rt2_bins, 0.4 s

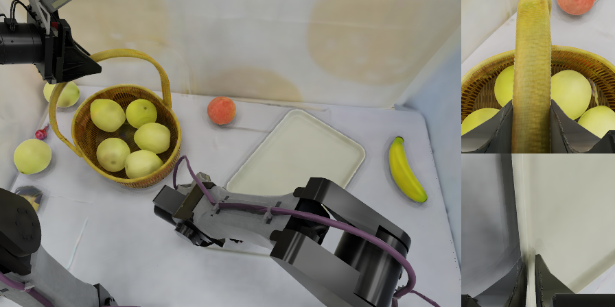R 220 -48 14, 48 -39 -78, 62 -48 62, 5. L 412 254 280, 53 -69 -50, -79 -61 0, 19. Camera 5 1 700, 48 2 -88, 2 -100 -1

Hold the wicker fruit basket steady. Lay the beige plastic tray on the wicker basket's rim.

0 131 128 151 127 121 162 255 121 131 143 127 128 145 241
